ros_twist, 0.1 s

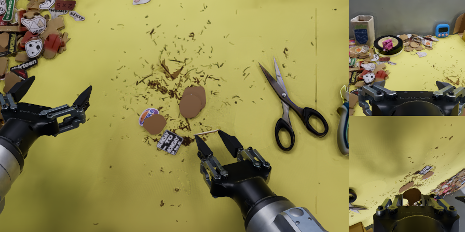R 331 -42 54, 69 55 -47, -32 82 47, 38. L 414 198 94, 79 -15 -59, -17 -98 1, 103. Camera 153 -195 871, 25 24 -94, 6 -97 -24

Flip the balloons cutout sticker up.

right_twist: {linear: {x: 0.004, y: -0.003, z: -0.004}, angular: {x: -1.38, y: -1.13, z: 0.94}}
right_gripper: {position: 0.027}
left_twist: {linear: {x: 0.000, y: 0.000, z: 0.000}, angular: {x: 0.00, y: 0.00, z: 0.00}}
left_gripper: {position: 0.103}
